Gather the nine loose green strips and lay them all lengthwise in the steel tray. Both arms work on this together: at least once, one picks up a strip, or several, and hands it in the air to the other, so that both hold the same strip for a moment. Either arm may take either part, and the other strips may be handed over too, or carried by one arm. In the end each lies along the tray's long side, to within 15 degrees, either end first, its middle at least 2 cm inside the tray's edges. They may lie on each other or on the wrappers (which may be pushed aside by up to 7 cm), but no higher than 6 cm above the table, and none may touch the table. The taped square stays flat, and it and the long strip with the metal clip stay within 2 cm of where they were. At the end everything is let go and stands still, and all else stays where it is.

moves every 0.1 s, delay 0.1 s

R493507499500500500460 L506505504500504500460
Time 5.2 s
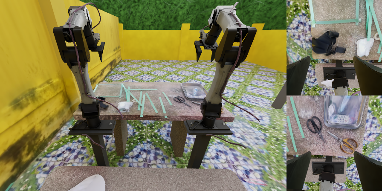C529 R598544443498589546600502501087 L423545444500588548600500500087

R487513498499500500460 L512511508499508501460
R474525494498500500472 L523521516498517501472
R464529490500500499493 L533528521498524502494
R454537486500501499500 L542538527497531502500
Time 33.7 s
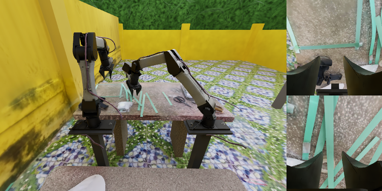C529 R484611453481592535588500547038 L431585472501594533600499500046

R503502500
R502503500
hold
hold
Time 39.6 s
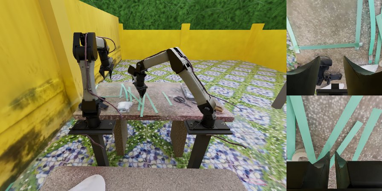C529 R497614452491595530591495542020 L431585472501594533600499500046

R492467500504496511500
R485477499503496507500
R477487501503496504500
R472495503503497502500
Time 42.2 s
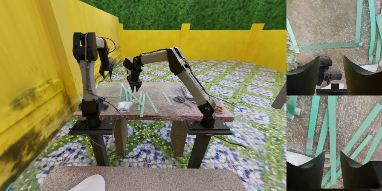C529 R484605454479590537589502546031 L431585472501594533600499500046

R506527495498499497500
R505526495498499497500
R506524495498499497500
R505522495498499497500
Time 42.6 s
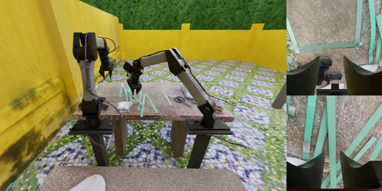C529 R484610454480591537589501546031 L431585472501594533600499500046

R505520495498499497500
R505520495499499498500
R504517495
R505515495498499497500
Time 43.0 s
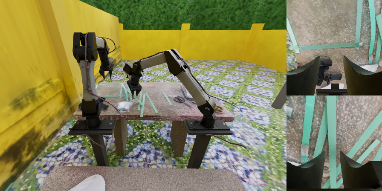C529 R484614454480591537589501546031 L431585472501594533600499500046

R504511496498499498500
R504510496
R504508496
R504508496
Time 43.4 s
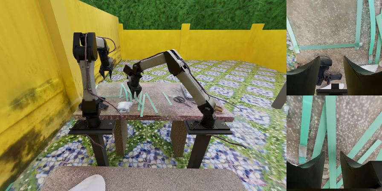C529 R484615454480591536589501546031 L431585472501594533600499500046

R504508497
R503507497
R502505497
R501504498
R501502499
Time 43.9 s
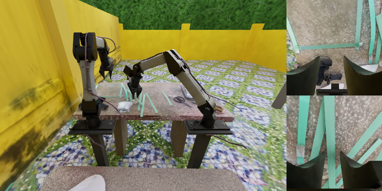C529 R485617453481592536589500546031 L431585472501594533600499500046

hold
hold
hold
R499500500500499500470
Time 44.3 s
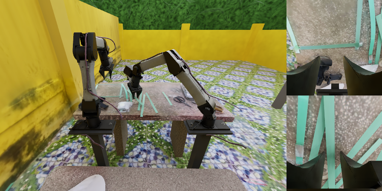C529 R485617453482592535589500546031 L431585472501594533600499500046

R500500500500500500470
R500500500500500500486
R500500500500500500486
R500500500500500500486
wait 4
R500495500502500501490
R500491500503500501490
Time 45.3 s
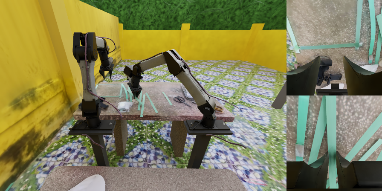C529 R485617453481592535588500547014 L431585472501594533600499500046

R500480500
R499470501
R504453497
R505438496505500504490
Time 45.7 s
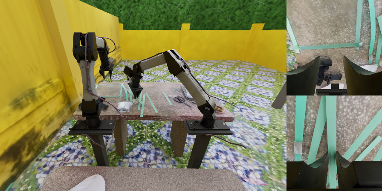C529 R487616452484593534588498547015 L431585472501594533600499500046

R510444505506502505490
R513448516507504507490
R542462521506508505490
R571477523504511502490
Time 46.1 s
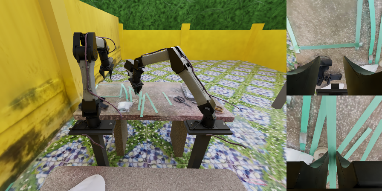C529 R489607451482592535588499547015 L431585472501594533600499500046

R590480525503513501490
R590476525503513503490
R586475522504512504490
R583478520503510504490
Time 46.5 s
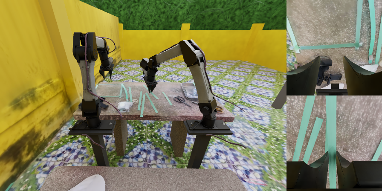C529 R518606458489592537595498532015 L431585472501594533600499500046

R584481519503510503490
R583483518503509502490
R583484518503509502490
R583484518503508502490
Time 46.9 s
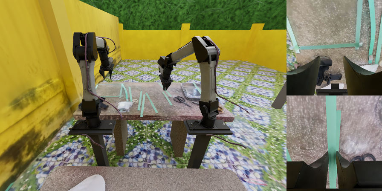C529 R548605464494592538598499517015 L431585472501594533600499500046

R583484518503508502490
R583485518504508501490
R582485518504508501490
R582485517504507501490
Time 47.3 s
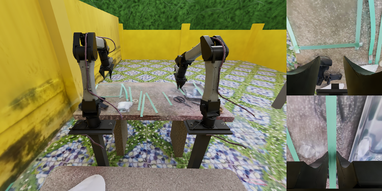C529 R577605470500593537600499502015 L431585472501594533600499500046

R580486519504507501490
R578488523504506500490
R565499520503504500490
R553508516502502500490
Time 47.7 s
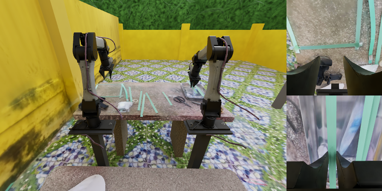C529 R605605475504592538599500490015 L431585472501594533600499500046

R534510512
R521507513503498501490
R511498511503498501515
R506493510504499500515
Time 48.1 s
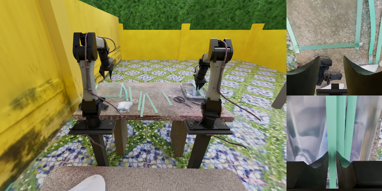C529 R616611476504593536599500488015 L431585472501594533600499500046

R505491509504499500513
R505490508504500500500
R504491507503500500500
R504491507503501500500
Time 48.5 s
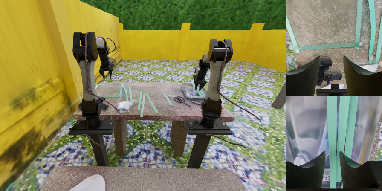C529 R616611477504593537599500490029 L431585472501594533600499500046

R504491506503501500500
R503493504
R502496502
R500496502
